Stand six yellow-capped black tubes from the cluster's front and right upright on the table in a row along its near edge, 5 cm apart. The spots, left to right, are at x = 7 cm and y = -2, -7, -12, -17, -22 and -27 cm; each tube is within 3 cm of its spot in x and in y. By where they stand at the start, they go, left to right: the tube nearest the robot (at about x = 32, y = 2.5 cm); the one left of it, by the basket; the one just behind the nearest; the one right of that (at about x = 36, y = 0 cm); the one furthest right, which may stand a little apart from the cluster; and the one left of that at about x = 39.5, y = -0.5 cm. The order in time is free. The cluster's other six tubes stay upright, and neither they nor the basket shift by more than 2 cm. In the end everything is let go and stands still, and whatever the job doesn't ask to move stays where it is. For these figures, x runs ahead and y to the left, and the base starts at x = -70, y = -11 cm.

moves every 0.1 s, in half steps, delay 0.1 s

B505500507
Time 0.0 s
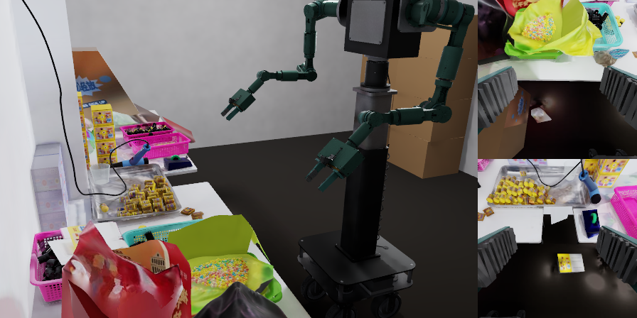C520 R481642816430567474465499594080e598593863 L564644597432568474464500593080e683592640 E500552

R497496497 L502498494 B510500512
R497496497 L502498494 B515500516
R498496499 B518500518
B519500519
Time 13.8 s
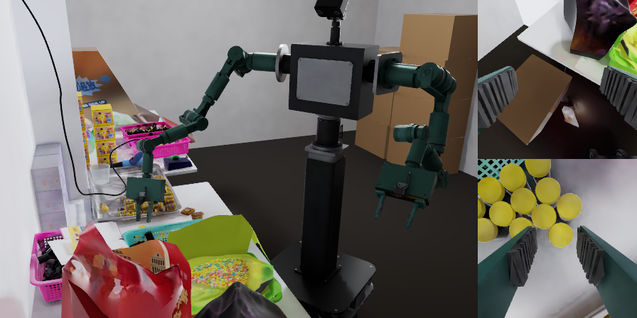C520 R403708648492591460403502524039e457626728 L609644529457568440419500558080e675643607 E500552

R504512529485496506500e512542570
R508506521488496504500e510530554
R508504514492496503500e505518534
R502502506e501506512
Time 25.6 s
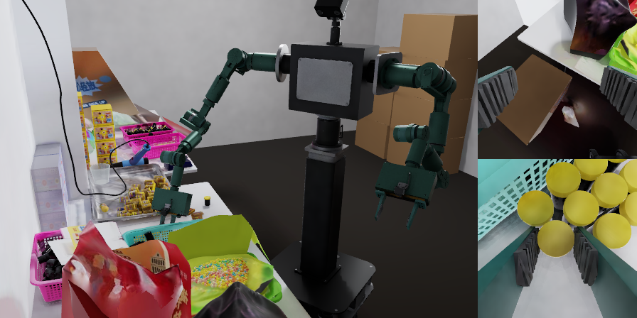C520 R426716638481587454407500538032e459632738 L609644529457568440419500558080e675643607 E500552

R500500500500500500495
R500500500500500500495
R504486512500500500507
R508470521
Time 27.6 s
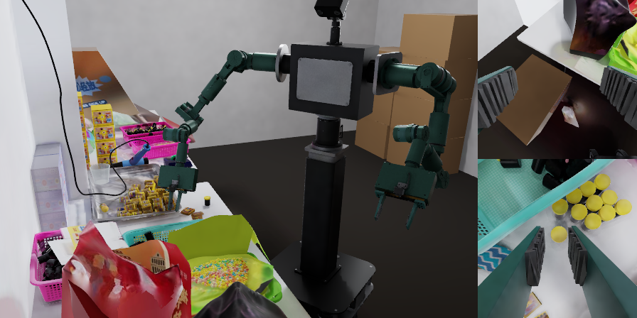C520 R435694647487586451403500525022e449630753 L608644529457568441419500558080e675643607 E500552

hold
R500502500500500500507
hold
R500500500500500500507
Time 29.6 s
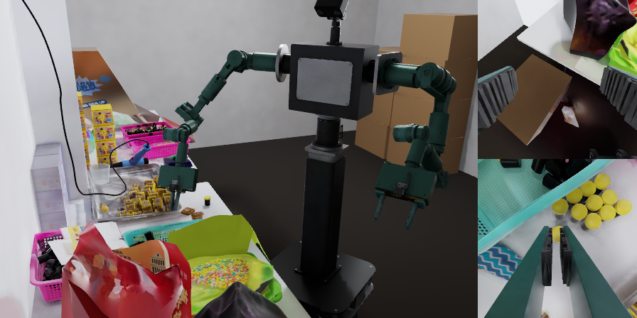C520 R435694647487586451403500525008e449630753 L608644529457568441419500558080e675643607 E500552

hold
R500500500500500500507
hold
R500502500500500500507
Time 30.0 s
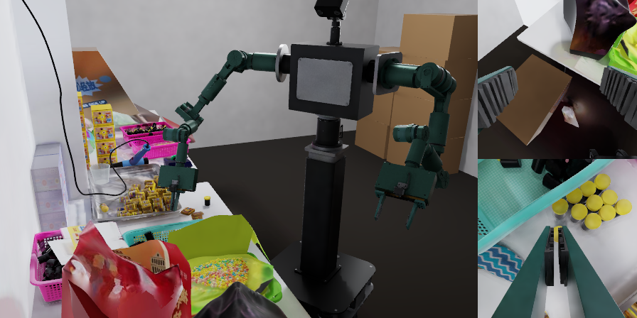C520 R435694647487586451403500525005e449630753 L608644529457568441419500558080e675643607 E500552

hold
R500500500500500500507
hold
R500502500500500500507
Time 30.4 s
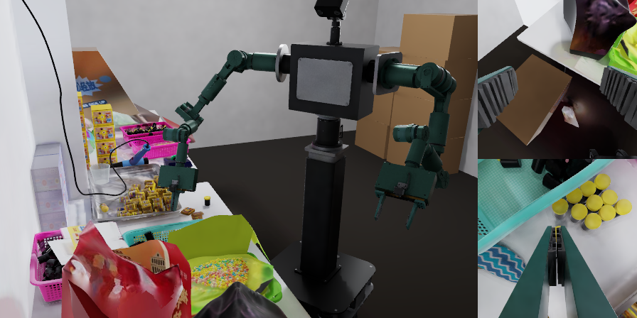C520 R435694647487586451403500525002e449630753 L608644529457568441419500558080e675643607 E500552

hold
R500500500500500500507
hold
R500500500500500500539
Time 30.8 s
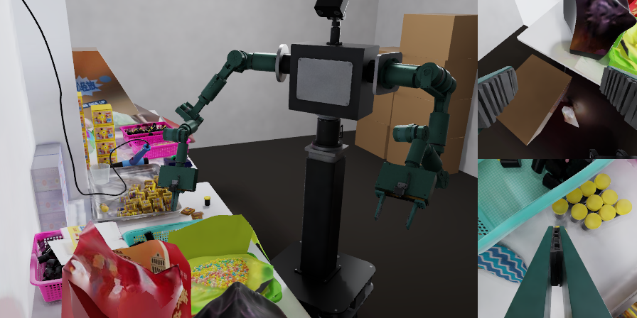C520 R435694647487586451403500525000e449630753 L608644529457568441419500558080e675643607 E500552

R500502500500500500539
R500500500500500500530
R500500500500500500519
R500502500500500500507
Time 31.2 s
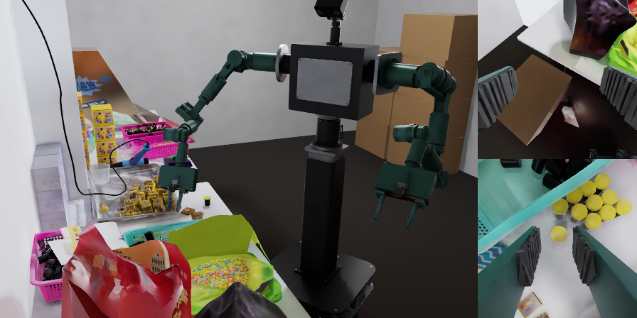C520 R435694647487586451403500525039e449630754 L608644529457568441419500558080e675643607 E500552

hold
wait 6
R496530505500498500500e506508505
R490584520500494500500e520520517
R490594530500494497500e524522519
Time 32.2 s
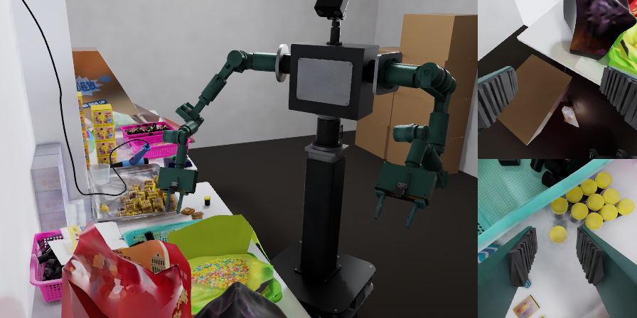C520 R433702648488586451403500523039e450631755 L609644529457568440419500558080e675643607 E500552

R497552520e513512510
R501512504
hold
hold
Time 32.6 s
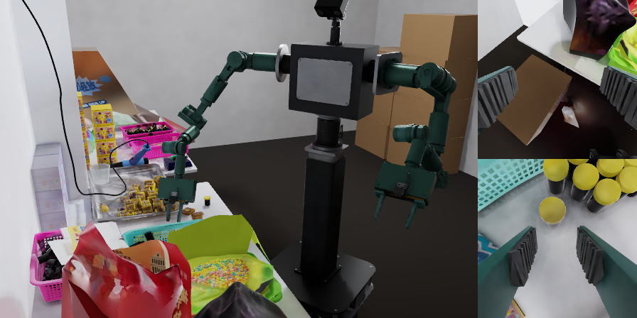C520 R433709652490587452402501522039e453633757 L608644529457568441419500558080e675643607 E500552

hold
R501510492
R501520484
R502522483500498503500
R501522482
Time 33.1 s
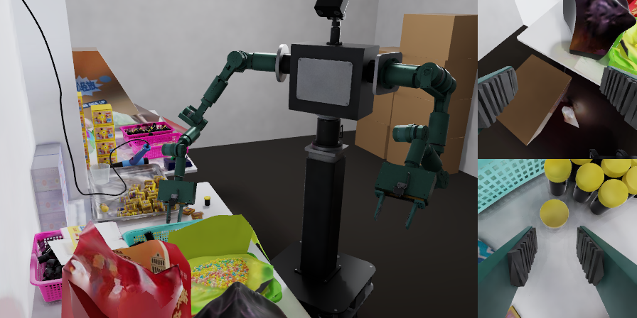C520 R433712649490587451402501522039e454634754 L608644529457568441419500558080e675643607 E500552

R502518486
R499512486
R497512482
R496508478
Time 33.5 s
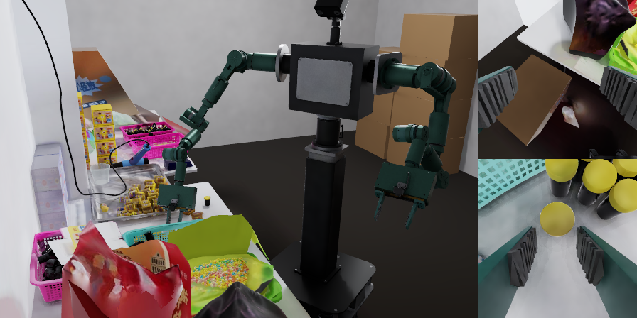C520 R433716646490587451402500522039e456634750 L608644529457568441419500558080e675643607 E500552

R496504478
R498500484
R499500488
R498500494500500500495
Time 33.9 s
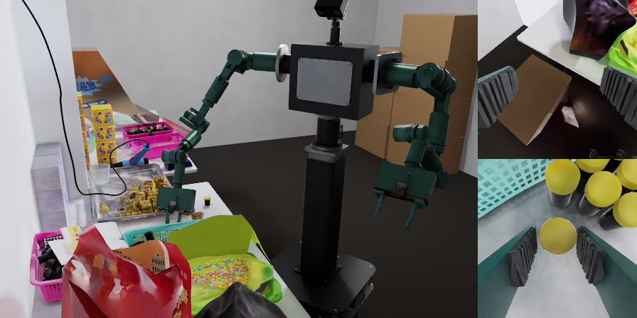C520 R433716643490587451402500522039e457633746 L608644529457568441419500558080e675643607 E500552

R500500497500500500495
R500502500500500500493
R500500500500500500493
R500500500500500500493
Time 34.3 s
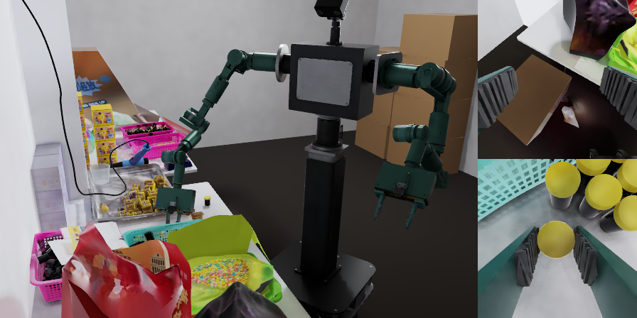C520 R432716642490587451402500522032e457633746 L608644529457568441419500558080e675643607 E500552

R500502500500500500495
R500500500500500500495
R503484510500500500507
R505470524
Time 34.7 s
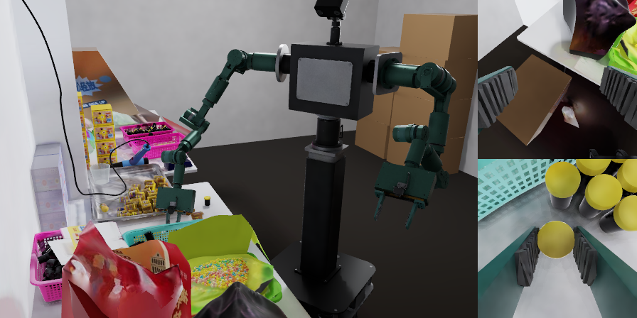C520 R433714643490587451402500521032e456633748 L608644529457568441419500558080e675643607 E500552

R507454532
R506442535
R528426531500490500500
R548416531500480500500
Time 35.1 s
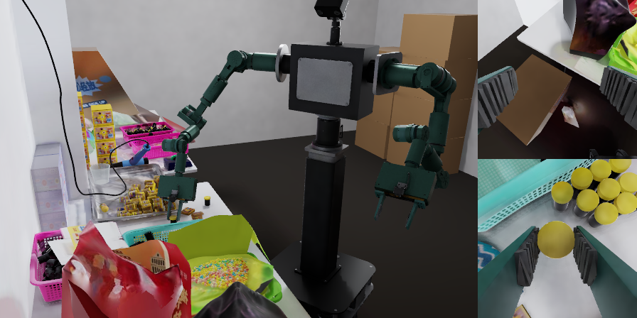C520 R436700648491586450402500518032e452632755 L608644529457568441419500558080e675643607 E500552

R530452517500488500500
R508490507
hold
hold
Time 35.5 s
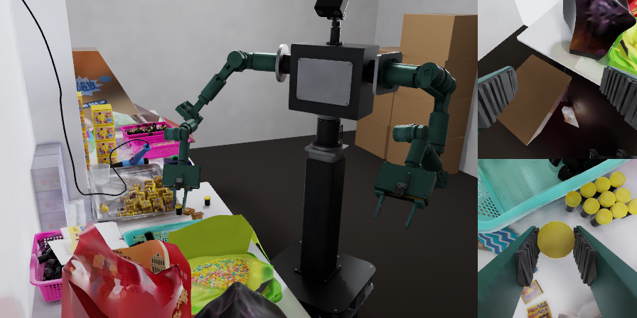C520 R440694651494586450401500513032e449631760 L608644529457568441419500558080e675643607 E500552

hold
R543526521504496502500e515514516
R640572568505486504500e547538557
R721588603502478499500e572548593
R689560591498482494500e561536582
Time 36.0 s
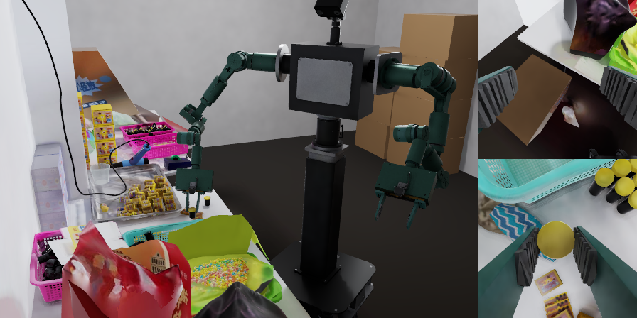C520 R466705662497587451400499504032e454634766 L609644529457568440419500558080e675643607 E500552

R582522541498492497500e527514537
R512506509
hold
hold
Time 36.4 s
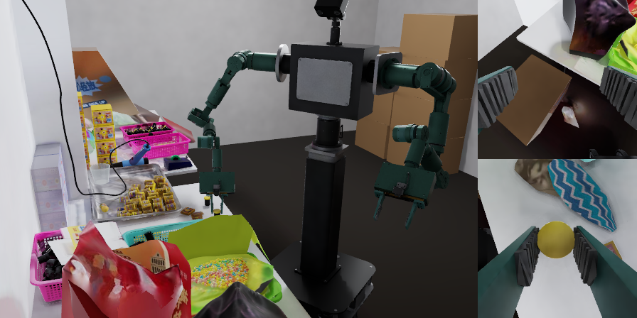C520 R477709669500587450400501501032e461638775 L608644529457568441419500559080e675643607 E500552

hold
R507510502
R514520505
R516524505
R516526505
R511516502
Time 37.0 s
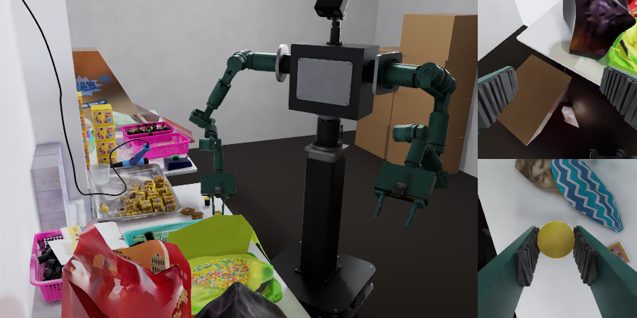C520 R479712669500586449400500501032e463639775 L608644529457568441419500559080e675643607 E500552

R506512501
R504516502
R503510500502500499514
R501504502502500499507
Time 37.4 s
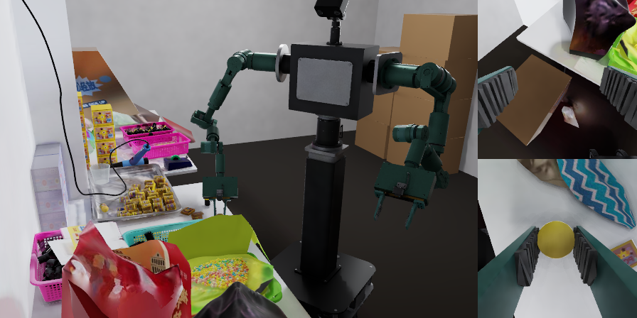C520 R480715669500587450400501501038e465640775 L608644529457568441419500559080e675643607 E500552

hold
hold
hold
hold
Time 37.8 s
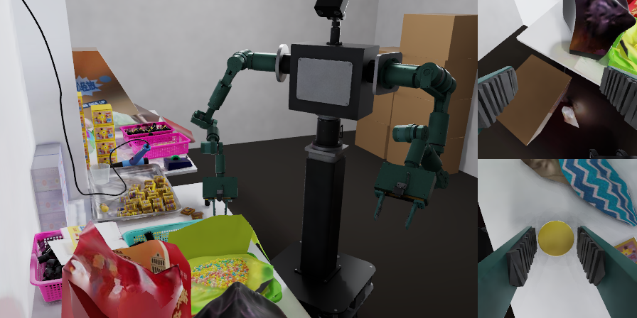C520 R480715670500587450400501501040e464640775 L608644529457568441419500559080e675643607 E500552

hold
R500468500
R502436499
R471422492501512502500
R444414482500526500500
R462448486498516501500
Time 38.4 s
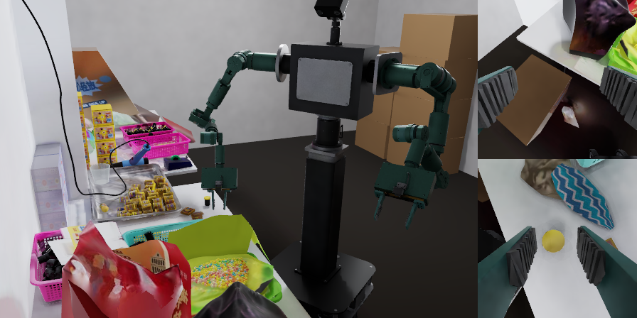C520 R476699668496587451401502511040e462638774 L608644529457568441419500559080e675643607 E500552

R489488496
hold
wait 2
R491502494e501502494
R464508482501502502500e501502484
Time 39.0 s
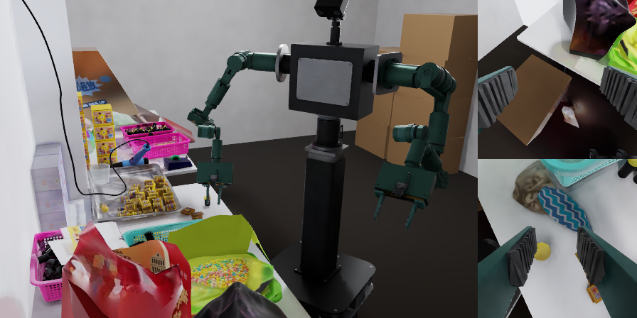C520 R473697667494587451401500512040e460638771 L608644529457568441419500558080e675643607 E500552

R429516465501506504500e501502472
R401518454502508506500e500502460
R382518448502510506500e501502452
R375518449500510503500e501500447
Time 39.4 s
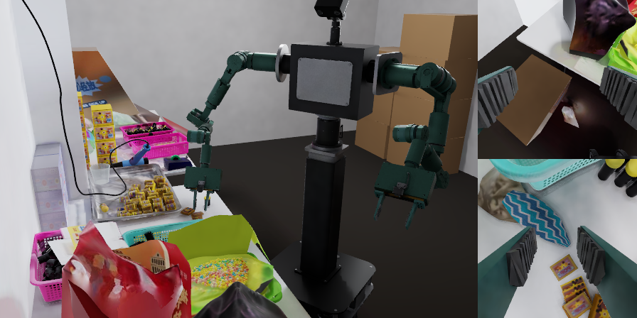C520 R453702659488588453401496517040e461638765 L608644529457568441419500559080e675643607 E500552

R371518454498512501500e501498444
R378518464499512498500e500496443
R394518469498512497500e501494444
R412518479496512495500e500492450
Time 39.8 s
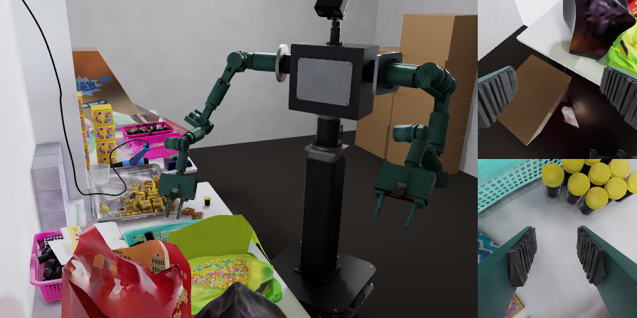C520 R427707651485587454403496524040e461638754 L608644529457568441419500559080e675643607 E500552

R435514483497508492500e499492458
R456512488497506492500e499494466
R476506491e500496480
R492502496e500500493
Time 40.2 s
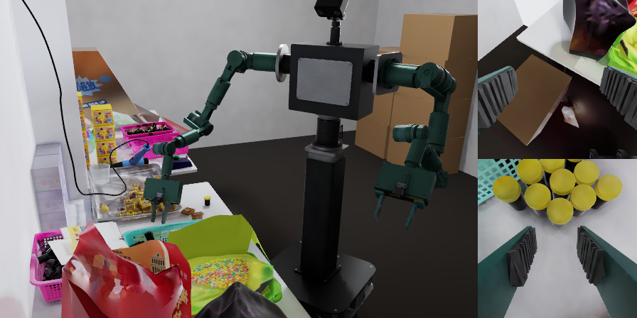C520 R417709649487587453404501528040e461636747 L608644529457568441419500559080e675643607 E500552

hold
hold
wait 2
R498512497
R497524492
